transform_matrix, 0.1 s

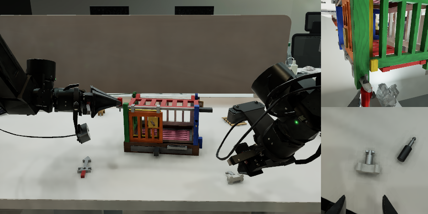R 237 -162 58, 56 20 -81, 39 -92 4, 39. L 415 126 139, 30 -95 -13, 95 30 0, 11. Camera -228 17 343, 95 0 -32, 0 -100 0
right matrix: 0.730 0.394 0.558 0.237 0.342 -0.918 0.201 -0.162 0.591 0.044 -0.805 0.058; gripper: 0.039
left matrix: -0.039 0.954 0.296 0.415 0.127 0.299 -0.946 0.126 -0.991 0.001 -0.132 0.139; gripper: 0.011

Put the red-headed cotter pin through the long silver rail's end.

right matrix: 0.661 0.286 0.694 0.241 0.205 -0.958 0.199 -0.159 0.722 0.010 -0.692 0.043; gripper: 0.043
left matrix: -0.038 0.954 0.297 0.415 0.127 0.299 -0.946 0.126 -0.991 0.001 -0.133 0.139; gripper: 0.000
